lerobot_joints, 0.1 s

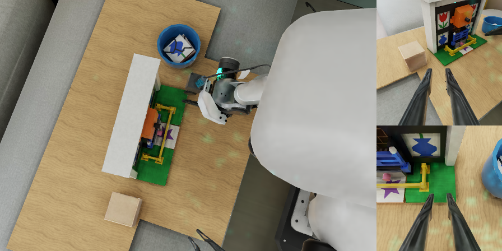R joints -10 -10 30 -6 8 -26 41, 279 -85 70, 75 8 -66, 11 -99 0, 16. L joints 35 65 -19 -33 -37 13 -23, 164 182 153, 85 -47 -26, -48 -88 0, 18. Camera 202 130 955, 6 -17 -98, -94 -34 0
{"right_j1.pos": -9.9, "right_j2.pos": -10.3, "right_j3.pos": 29.6, "right_j4.pos": -5.5, "right_j5.pos": 8.4, "right_j6.pos": -25.7, "right_j7.pos": 40.6, "right_grip.pos": 39, "left_j1.pos": 34.5, "left_j2.pos": 65.0, "left_j3.pos": -18.6, "left_j4.pos": -32.6, "left_j5.pos": -37.3, "left_j6.pos": 12.6, "left_j7.pos": -22.5, "left_grip.pos": 43}

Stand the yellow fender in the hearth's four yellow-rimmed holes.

{"right_j1.pos": -9.4, "right_j2.pos": -10.8, "right_j3.pos": 29.5, "right_j4.pos": -6.4, "right_j5.pos": 8.5, "right_j6.pos": -25.7, "right_j7.pos": 41.1, "right_grip.pos": 41, "left_j1.pos": 34.5, "left_j2.pos": 65.0, "left_j3.pos": -18.6, "left_j4.pos": -32.6, "left_j5.pos": -37.3, "left_j6.pos": 12.6, "left_j7.pos": -22.5, "left_grip.pos": 42}
